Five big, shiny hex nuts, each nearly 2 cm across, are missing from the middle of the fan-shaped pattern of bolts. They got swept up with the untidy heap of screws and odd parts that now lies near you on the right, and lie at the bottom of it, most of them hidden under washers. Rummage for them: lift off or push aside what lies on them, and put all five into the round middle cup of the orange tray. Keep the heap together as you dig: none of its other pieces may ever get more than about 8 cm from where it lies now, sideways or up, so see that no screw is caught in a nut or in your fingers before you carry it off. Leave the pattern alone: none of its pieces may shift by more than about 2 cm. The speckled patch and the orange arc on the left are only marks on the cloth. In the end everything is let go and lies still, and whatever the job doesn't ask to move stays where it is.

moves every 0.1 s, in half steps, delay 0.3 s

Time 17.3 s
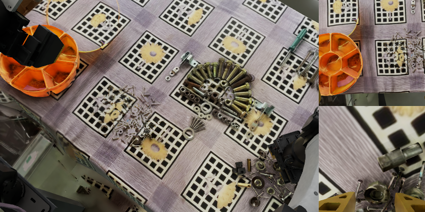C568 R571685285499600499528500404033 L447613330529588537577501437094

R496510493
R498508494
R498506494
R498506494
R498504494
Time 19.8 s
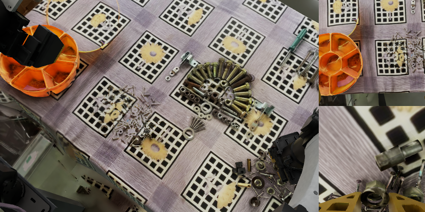C568 R572682286500600500528500404022 L447613330529588537577501437094

R499560517491502508500
R494542505492502506500
R499520511497502503500
R502502514
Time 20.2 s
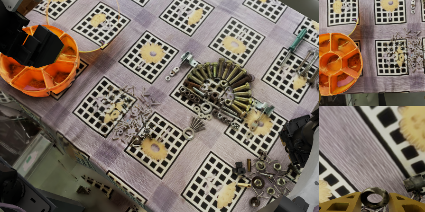C568 R576685292500600500529500404022 L447613330529588537577501437094

R503498516
R502498514503500497514
R500498513503500497511
R502482514505500496505
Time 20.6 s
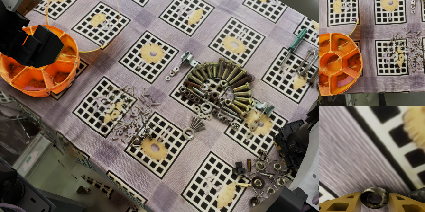C568 R576688292498600498528499404022 L447613330529588537577501437094

R503468516508500494500
R507448520511500491500
R508428522515500487500
R500416518518488485500
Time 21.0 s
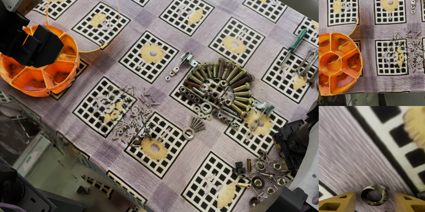C568 R576688292498600498528499404033 L447613330529588537577501437094

R490404513520476483500
R470414502517464483500
R454436492512458487500
R446458483505456490500
R452470483504458492500
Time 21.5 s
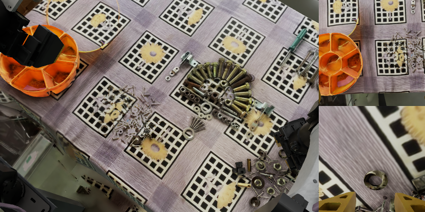C568 R574681292502600504535503406033 L447613330529588537577501437094

R465470490505466493500
R474470494506466492500
R480468498508468491500
R480468501508468491500
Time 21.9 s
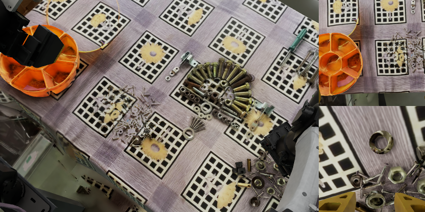C568 R565680287501600503552502415033 L447613330529588537577501437094

R488468505509476492500
R494474508508484494500
R499478508506490495500
R499484508505494496500
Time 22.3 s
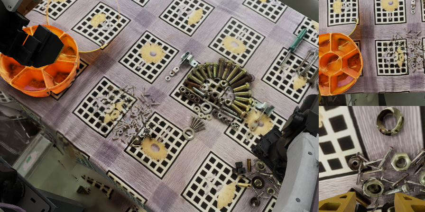C568 R562680285501600503563501422033 L447613330529588537577501437094

R499490508505496496500
R499492508503496497500
R499492508503496497500
R499490508503496497500
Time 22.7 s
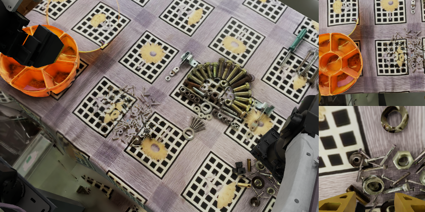C568 R562680285501600503564501424033 L447613330529588537577501437094

R499490508503496497500
R499490508505496496500
R499490508505496496500
R501490507
R498492504
R500492503
R500492500
R501490502
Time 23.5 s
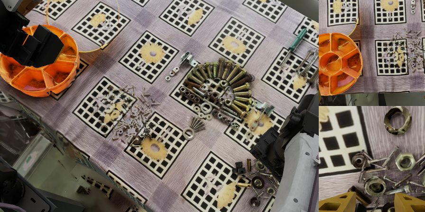C568 R562680286502600504566501425033 L447613330529588537577501437094

R501488502
R503490503
R501494502
hold
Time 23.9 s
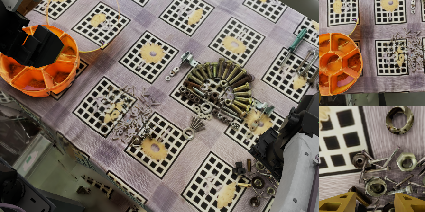C568 R562680286502600504566502425033 L447613330529588537577501437094

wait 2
R499510498496500501500
R496520495493500504500
R496526495493500504500
R496530495491500505500
R496536493490500506500
R495542491490500506500
R494548490488500508500
R494546490488500508500
R494546490488500508500
R494546490488500508500
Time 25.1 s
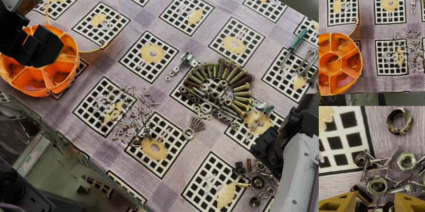C568 R562680286502600504566502425033 L447613330529588537577501437094

R495542491488500508500
R495540491490500506500
R495536491490500506500
R496534493490500506500
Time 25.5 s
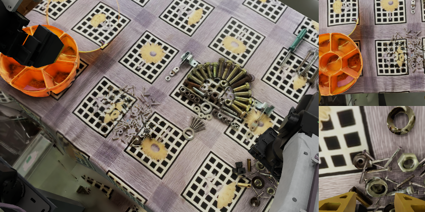C568 R561682286501600503566501425033 L447613330529588537577501437094

R496534493491500505500
R498528494493500504500
R499510498
hold
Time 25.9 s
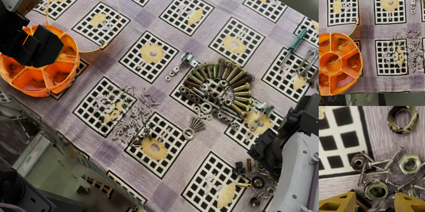C568 R561685285500600500566500425033 L447613330529588537577501437094

hold
hold
R504498502
R504498502
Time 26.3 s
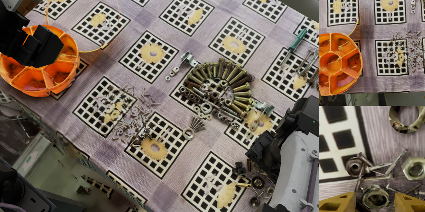C568 R561686285499600499566500425033 L447613330529588537577501437094

R504498502
hold
hold
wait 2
R500500500500502500484
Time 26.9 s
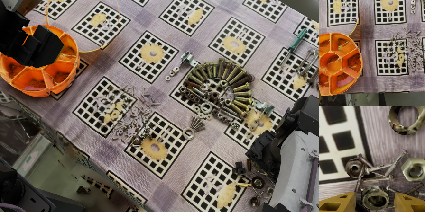C568 R561686285499600499566500425033 L447613330529588537577501437094

R500500500500502500484
R500500500500502500492
R500498500500500500495
R503486503504500499495
R505474506507500496495
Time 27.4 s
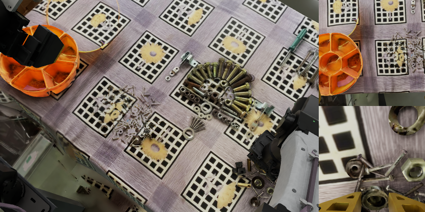C568 R561686285499600499566500425022 L447613330529588537577501437094

R505458509510500494505
R506442510514500491500
R495434531516500491500
R481428552518500490500
R466454565513500494500
R456482563507502499500
R469516534498504504500
R482546507491506508500
